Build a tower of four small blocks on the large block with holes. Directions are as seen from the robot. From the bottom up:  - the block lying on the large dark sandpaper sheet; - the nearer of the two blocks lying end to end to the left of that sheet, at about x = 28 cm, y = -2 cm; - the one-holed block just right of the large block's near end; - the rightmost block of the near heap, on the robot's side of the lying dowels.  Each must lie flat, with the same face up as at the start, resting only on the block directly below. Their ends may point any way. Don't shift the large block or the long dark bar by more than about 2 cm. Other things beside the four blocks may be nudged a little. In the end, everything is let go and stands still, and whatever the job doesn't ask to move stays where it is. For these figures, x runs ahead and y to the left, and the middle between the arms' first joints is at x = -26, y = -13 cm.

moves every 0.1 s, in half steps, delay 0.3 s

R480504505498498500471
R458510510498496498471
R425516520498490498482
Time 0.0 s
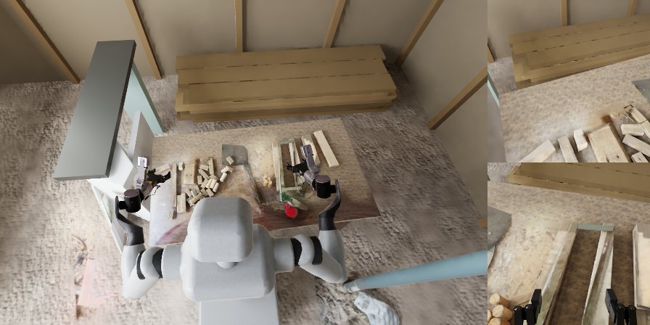C561 R560780404473558577594500533071e582764278 L396781392517557581598501479071e395767265

R401520525496488498500
R383522532494488498500
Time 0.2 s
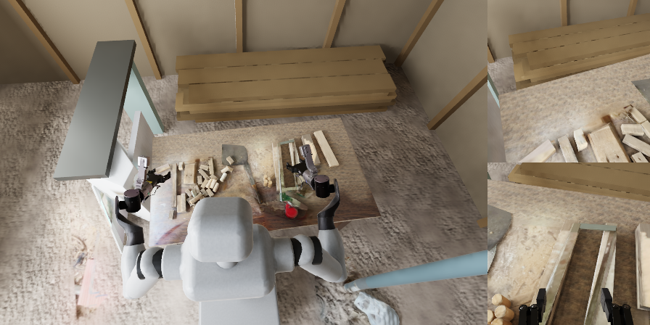C561 R557780405473559576594500534054e582764279 L396781392517557581598501479071e395767265

R373522534494486498500
R371522534496486498500e463510572
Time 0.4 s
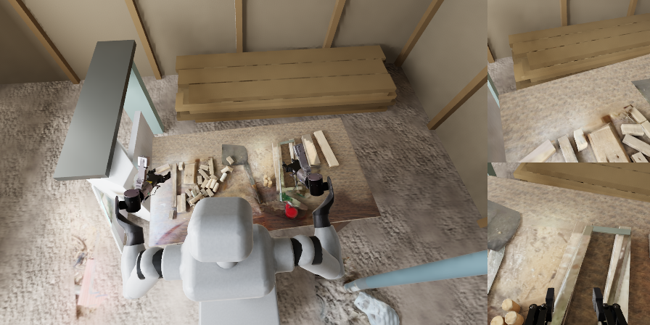C561 R549783407471560574593500537043e580766282 L396781392517557581598501479071e395767265

R373524534496486498500e457508572
R373528534494486496500
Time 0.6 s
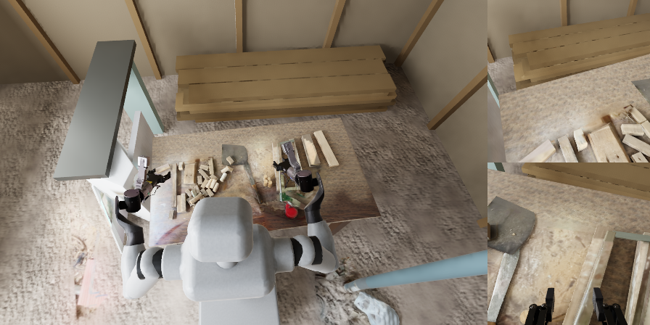C561 R534786410467563571591500542043e575768290 L396781392517557581598501479071e395767265

R374528536496486496500
R373532534496486498500
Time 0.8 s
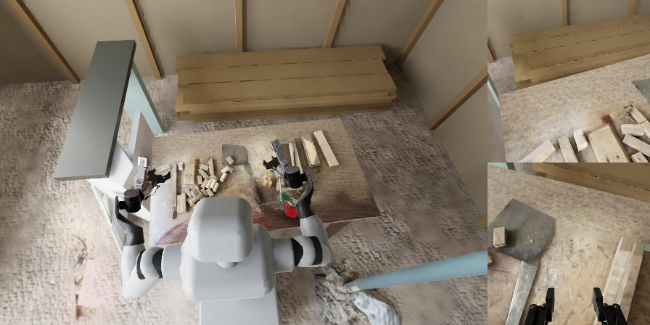C561 R521789414465564568589500546043e571769297 L396781392517557581598501479071e395767265

R377538534494488498500
R382548536494488496500
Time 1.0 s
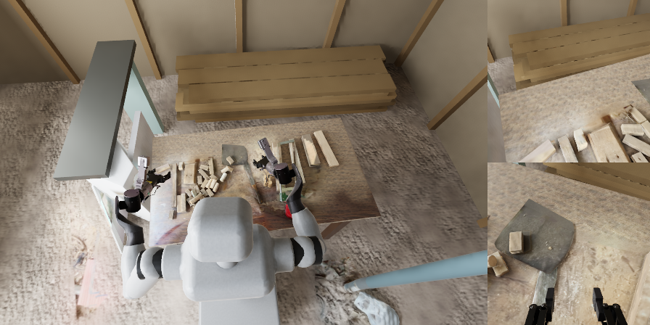C561 R509793417462566565586500550043e565769304 L396781392517557581598501479071e395767265

R386554535496486496500
R421554526496490498500
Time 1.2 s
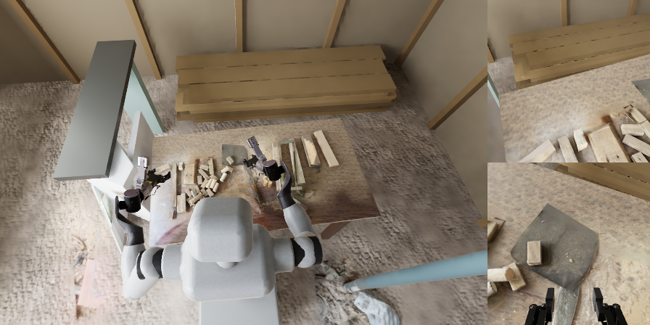C561 R499796419461568562585500553043e560769309 L396781392517557581598501479071e395767265

R453550518498492498500
R479538515e493488522
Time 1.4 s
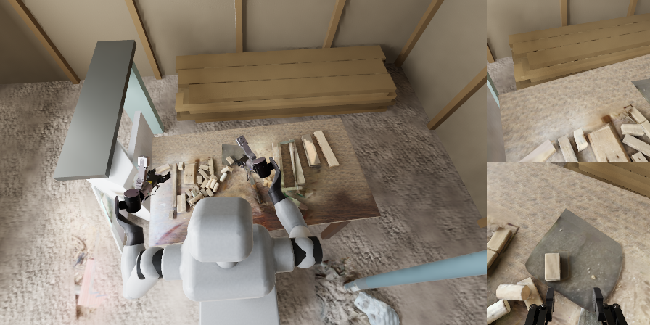C561 R485803424458570559582500558043e551768316 L396781392517557581598501479071e395767265

R488524509e501490518
R500508508
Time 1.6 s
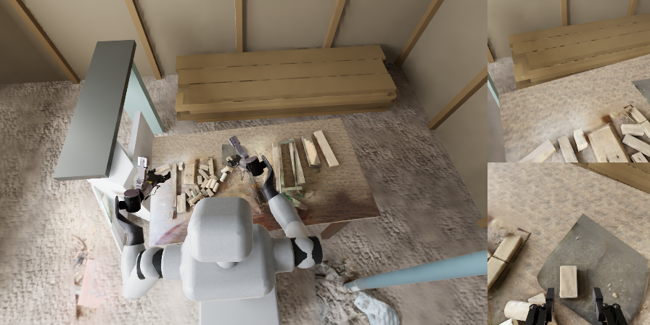C561 R480807425457570557580501560043e548767319 L396781392517557581598501479071e395767265

R502502504
hold
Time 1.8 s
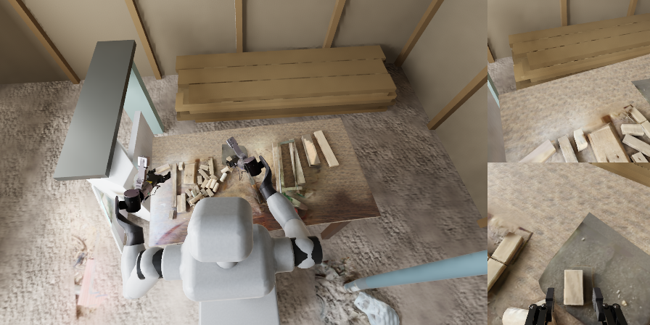C561 R478811426456570556579501561043e548766321 L396781392517557581598501479071e395767265

hold
hold
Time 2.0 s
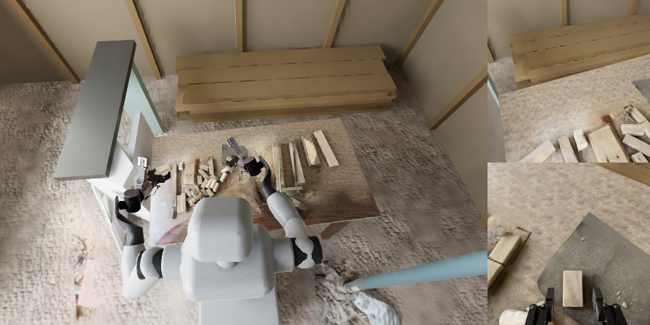C561 R478811427457570556579500561043e548765322 L396781392517557581598501479071e395767265

R491510512500502500500
R479520523
R479522519
R489518513
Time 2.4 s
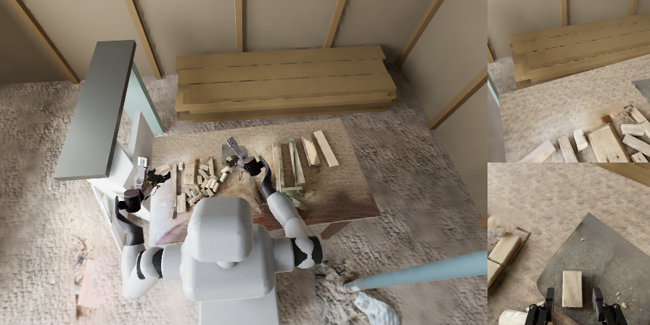C561 R478812427457570556580500560043e547765322 L396781392517557581598501479071e395767265

R494516506
R492514504
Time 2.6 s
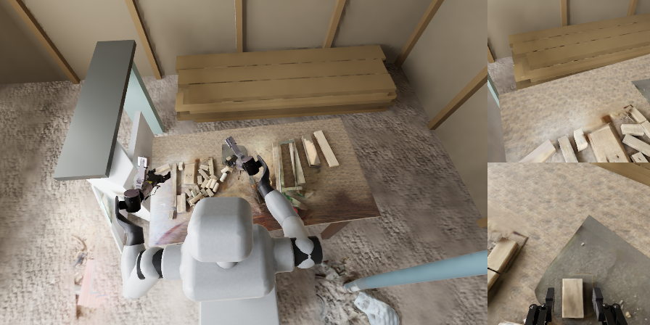C561 R476814430457570557580501560043e545764324 L396781392517557581598501479071e395767265

R494508504
R496504502e506492510
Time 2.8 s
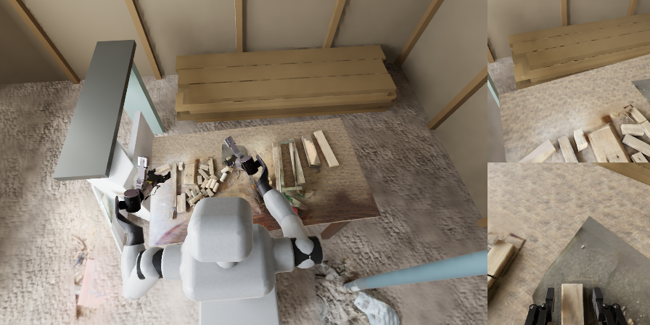C561 R475816431457570557580500560043e544764325 L396781392517557581598501479071e395767265

R496502502500500500476e508494510
R504502502500500498476
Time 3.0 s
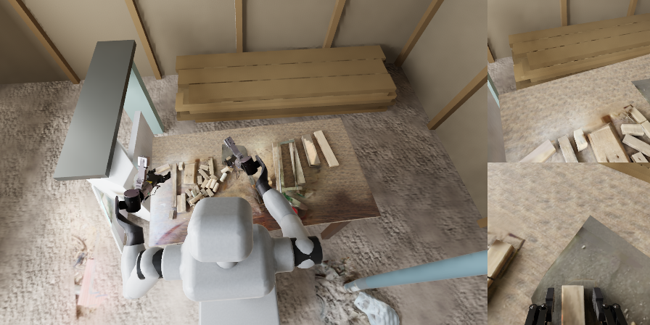C561 R475817431457571557580500560043e543763325 L396781392517557581598501479071e395767265

R502500500500500500485
R502500500500500500495
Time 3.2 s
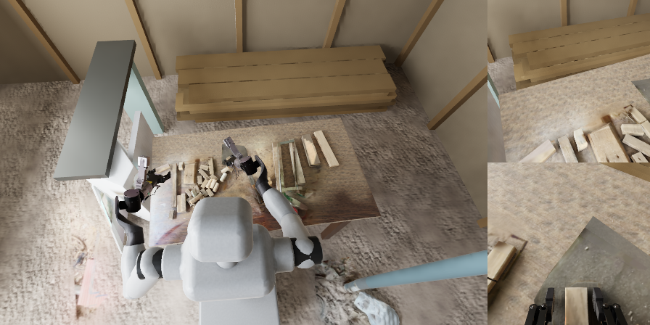C561 R474818431457570556580501560039e543763326 L396781392517557581598501479071e395767265

R500500500500500500495
R500500500500500500495
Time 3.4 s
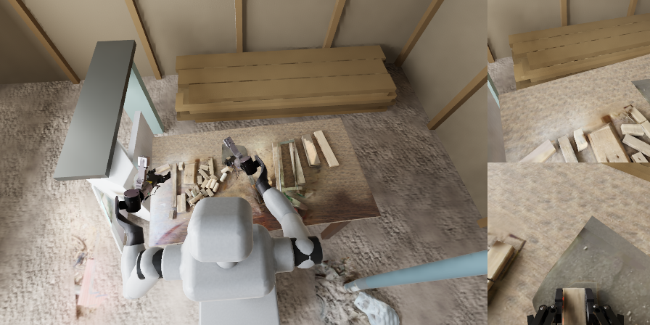C561 R474818431457571556580501560024e544762326 L396781392517557581598501479071e395767265

R500490500500500500505
R500480500
R496458500
R494442498500498500500
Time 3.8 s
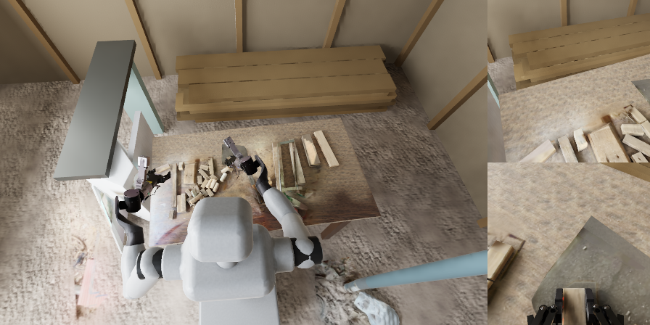C561 R474818431457571556580501560024e544762326 L396781392517557581598501479071e395767265

R457440482502492500500
R424446468502490500500
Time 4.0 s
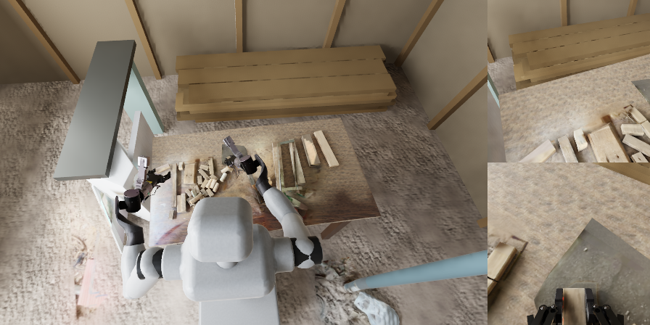C561 R474814431458571556580501560024e544762327 L396781392517557581598501479071e395767265

R396468453500488502500
R392486451502488502500e460498502
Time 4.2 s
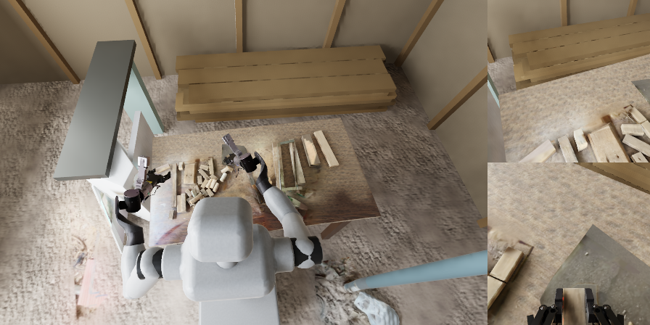C561 R472808430457571555579500561024e543762327 L396781392517557581598501479071e395767265

R393498447500490500500e458494502
R395500449500490500500
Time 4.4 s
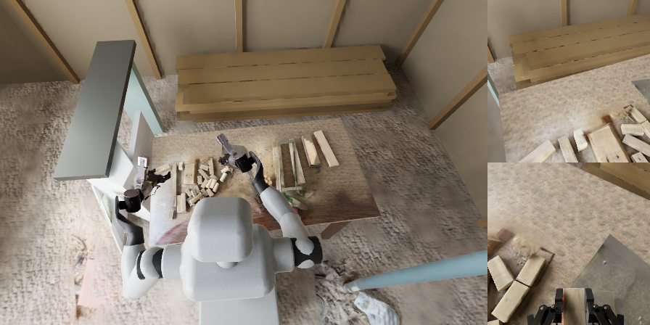C561 R461804425454571554576501565024e540762327 L396781392517557581598501479071e395767265

R391496447500488500500
R391498449500488500500
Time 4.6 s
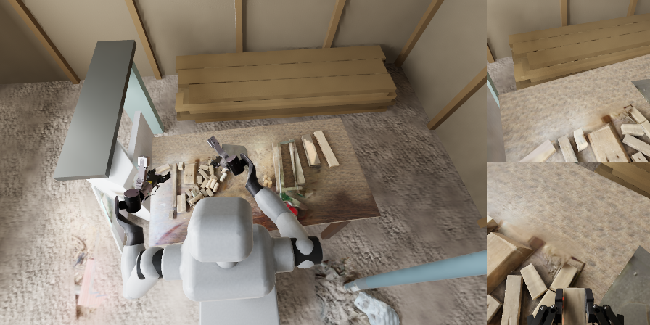C561 R451804420452571552574500567024e535762327 L396781392517557581598501479071e395767265

R391502449500490500500
R395510449500490500500e470456539
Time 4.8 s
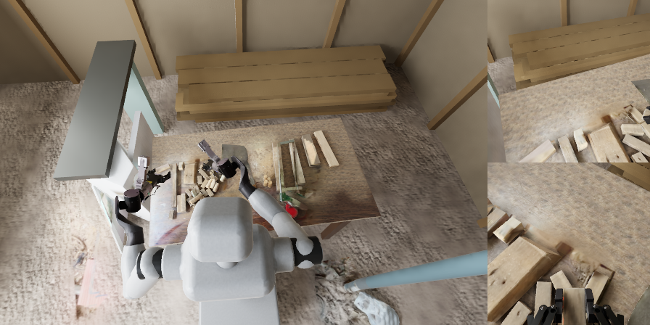C561 R442804416451571551572501569024e531761327 L396781392517557581598501479071e395767265

R428524467502490498500
R468534492506492496500
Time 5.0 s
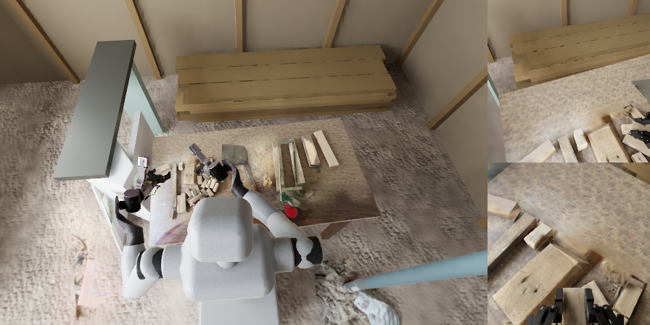C561 R431804410449571548569501572024e526760327 L396781392517557581598501479071e395767265

R490530500
R500520504
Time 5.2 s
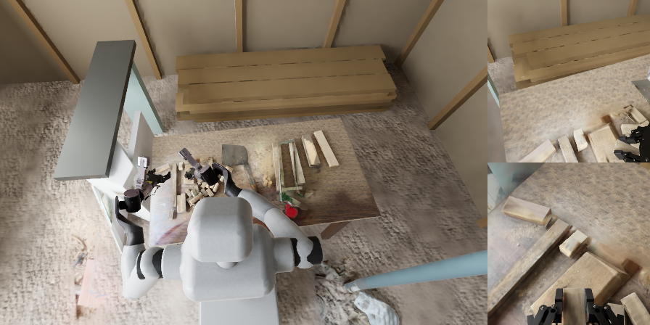C561 R421806404446571545567503574024e523756331 L396781392517557581598501479071e395767265

R500506504
R502500502
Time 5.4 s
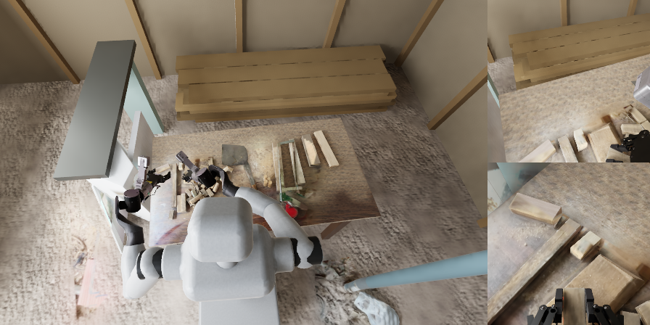C561 R418810403445571545565502576024e522752334 L396781392517557581598501479071e395767265

hold
hold
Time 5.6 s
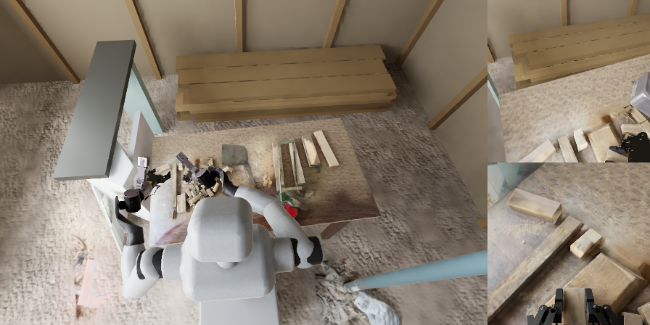C561 R418812404446571545565501576024e522751335 L396781392517557581598501479071e395767265

hold
hold
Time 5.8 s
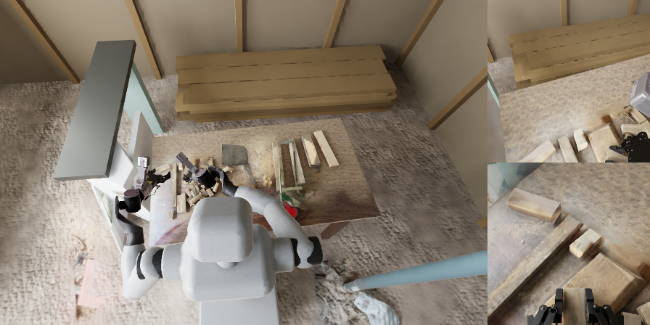C561 R418811404446571546565501576024e522751335 L396781392517557581598501479071e395767265

R500506502
R500510502
R498508502
R496504500
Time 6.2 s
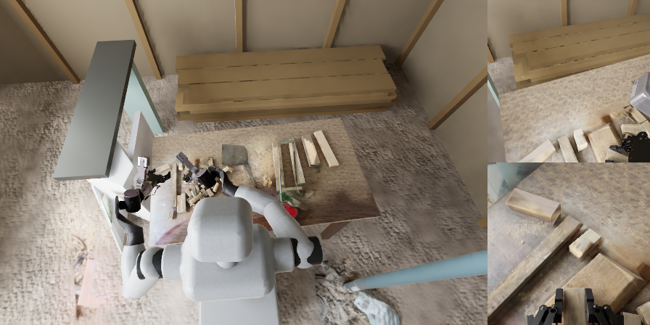C561 R418812404446571546565501576024e522751335 L396781392517557581598501479071e395767265

R498502502
R498502500
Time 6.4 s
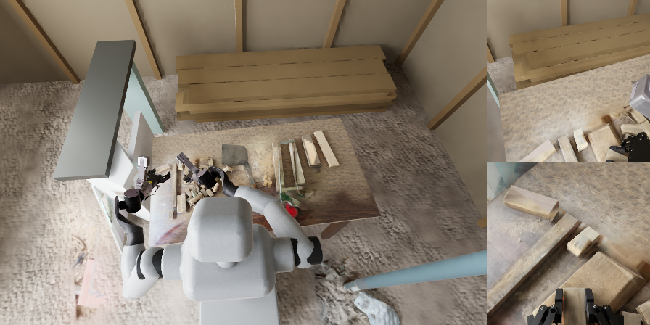C561 R418813404446571545565501576024e522751335 L396781392517557581598501479071e395767265

R498500500502500500518
R498498500502500500518
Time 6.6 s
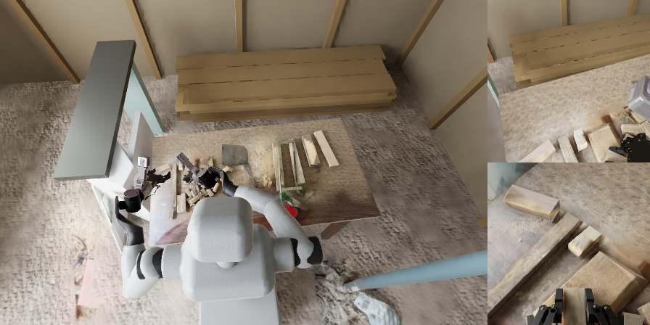C561 R418813404446571545565501576024e522750336 L396781392517557581598501479071e395767265

R498498500500500500512
hold
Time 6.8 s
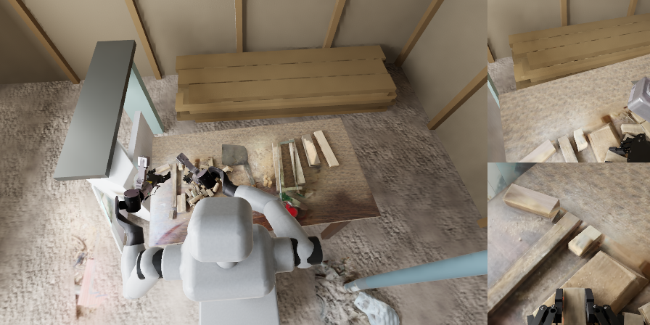C561 R418814404446571546565501576026e522750336 L396781392517557581598501479071e395767265

hold
hold
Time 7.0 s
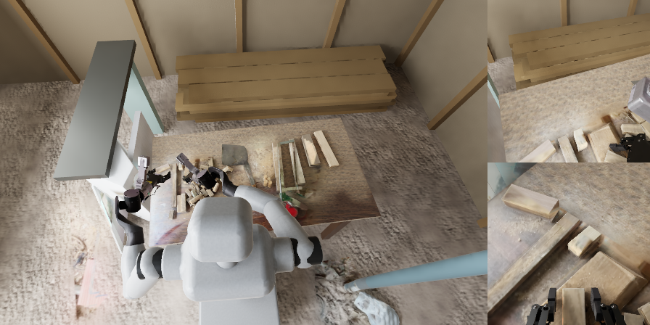C561 R418814404446571546565501576041e522750336 L396781392517557581598501479071e395767265

hold
R500488500
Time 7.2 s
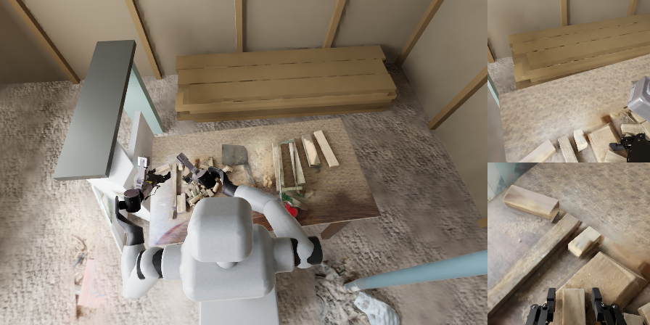C561 R418813404446571546565501576041e522750336 L396781392517557581598501479071e395767265

R500476500
R508466496
R518462491
R534478498500510500491e538508504
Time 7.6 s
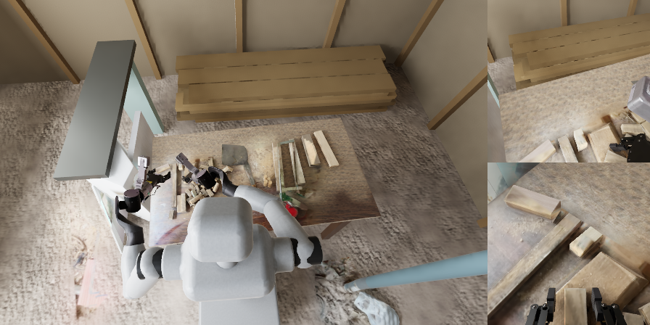C561 R418811404446571546565501576041e523750337 L396781392517557581598501479071e395767265

R548496508500520500491e536514498
R565506513500534500494
